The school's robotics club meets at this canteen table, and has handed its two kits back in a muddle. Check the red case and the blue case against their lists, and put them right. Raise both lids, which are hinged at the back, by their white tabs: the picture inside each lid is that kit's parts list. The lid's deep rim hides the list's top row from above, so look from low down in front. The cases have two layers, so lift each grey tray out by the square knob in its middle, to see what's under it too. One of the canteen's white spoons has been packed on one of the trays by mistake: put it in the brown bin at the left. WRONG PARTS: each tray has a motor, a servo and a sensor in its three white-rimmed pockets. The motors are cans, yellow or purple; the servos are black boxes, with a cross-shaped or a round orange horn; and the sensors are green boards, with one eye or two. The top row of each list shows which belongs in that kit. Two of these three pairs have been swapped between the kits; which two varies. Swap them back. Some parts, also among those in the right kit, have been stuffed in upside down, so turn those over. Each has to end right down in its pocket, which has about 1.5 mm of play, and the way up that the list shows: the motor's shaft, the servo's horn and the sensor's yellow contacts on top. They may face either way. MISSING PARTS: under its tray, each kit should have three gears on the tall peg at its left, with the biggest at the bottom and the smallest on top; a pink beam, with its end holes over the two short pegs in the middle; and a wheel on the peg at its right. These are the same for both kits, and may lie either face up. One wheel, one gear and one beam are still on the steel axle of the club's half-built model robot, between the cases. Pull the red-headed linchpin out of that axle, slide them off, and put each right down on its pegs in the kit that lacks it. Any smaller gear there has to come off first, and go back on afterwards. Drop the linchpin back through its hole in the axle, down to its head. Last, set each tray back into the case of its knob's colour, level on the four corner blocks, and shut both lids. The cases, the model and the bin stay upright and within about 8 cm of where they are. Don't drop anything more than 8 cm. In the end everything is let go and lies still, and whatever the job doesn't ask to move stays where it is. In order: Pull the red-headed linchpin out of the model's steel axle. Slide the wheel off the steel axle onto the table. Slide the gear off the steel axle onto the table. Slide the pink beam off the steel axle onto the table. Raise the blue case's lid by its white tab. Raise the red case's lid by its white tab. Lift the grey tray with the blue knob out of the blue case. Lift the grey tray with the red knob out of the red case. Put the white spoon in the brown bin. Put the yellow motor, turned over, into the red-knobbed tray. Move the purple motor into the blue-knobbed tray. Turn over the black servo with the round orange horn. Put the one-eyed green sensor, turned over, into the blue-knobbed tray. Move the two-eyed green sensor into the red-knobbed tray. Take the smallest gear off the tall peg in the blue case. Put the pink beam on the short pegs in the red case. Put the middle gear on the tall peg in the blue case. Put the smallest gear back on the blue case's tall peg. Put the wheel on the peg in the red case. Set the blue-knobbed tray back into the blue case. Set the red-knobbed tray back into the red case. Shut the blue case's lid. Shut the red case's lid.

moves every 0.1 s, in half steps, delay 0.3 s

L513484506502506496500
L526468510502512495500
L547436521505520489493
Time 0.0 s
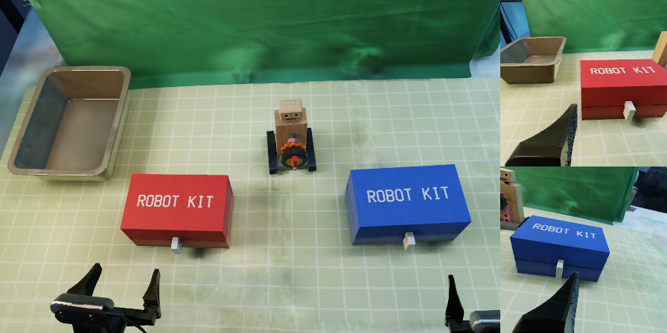C561 R578676293506524597598478499100 L431680300509527596599503490100

L562408532510526483493
L574392544512528479487
L577390552512526477490
L577394563510520478486
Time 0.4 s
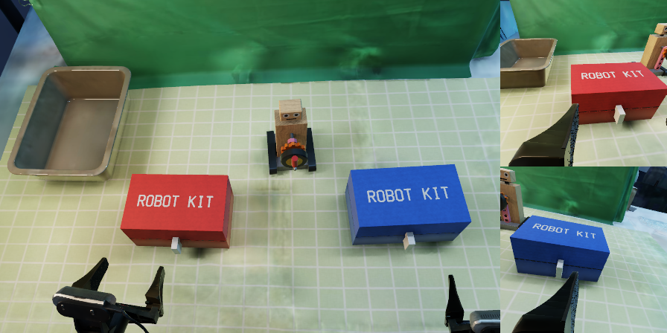C561 R578676293506524597598478499100 L437673302520527594598499480094

L576400571508516477490
L569420570507510479485
L563436565505506480489
L557448563503502484495
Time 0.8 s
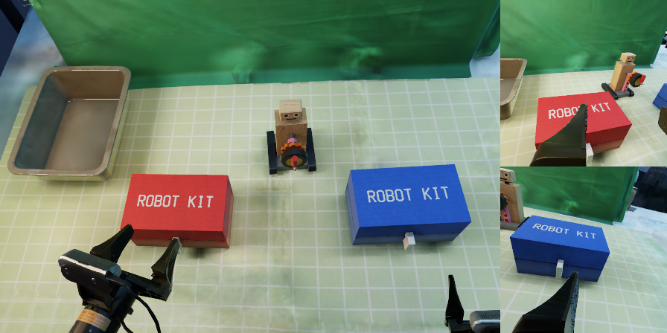C561 R578676293506524597598478499100 L452655312537519591593489464073

L538464543502500490500
L539472546503498493490
L547478552501498492490
L556476562501496492495
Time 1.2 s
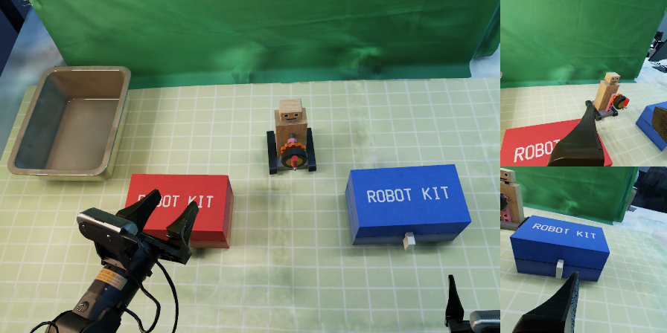C561 R578676293506524597598478499100 L460647321542515590590482461063

L559484564501494494489
L561494565500492496489
L561502565499492497495
L563514559498490499490
